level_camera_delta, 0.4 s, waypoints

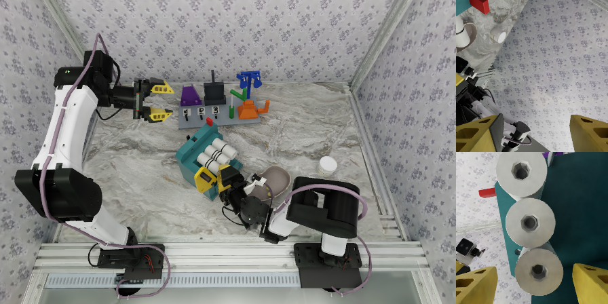R -27 716 340, -51 3 86, -11 99 -10, 56. L -161 502 447, 94 31 14, 19 -81 56, 49. Camera 855, -1 86 50, 100 1 0

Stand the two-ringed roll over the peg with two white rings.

R493503509500499498501 L500500500500500500501
